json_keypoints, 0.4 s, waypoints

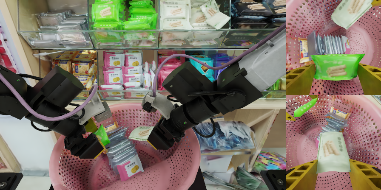R 132 -41 41, 29 58 -76, 90 -44 1, 51. L 125 121 29, 26 -55 -79, -91 -42 -1, 76. Camera -247 -9 416, 84 0 -55, 0 -100 -1
{"right": {"points": [96.8, -111.3, 131.9, 99.5, -25.6, 40.7, 163.5, -56.6, 41.2]}, "left": {"points": [94.1, 187.5, 123.8, 82.0, 101.3, 28.3, 168.8, 141.6, 29.1]}}

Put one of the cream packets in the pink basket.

{"right": {"points": [96.0, -112.9, 125.4, 98.2, -29.2, 32.7, 160.7, -58.9, 33.2]}, "left": {"points": [95.5, 184.8, 126.0, 86.0, 96.0, 33.3, 170.4, 135.1, 33.9]}}
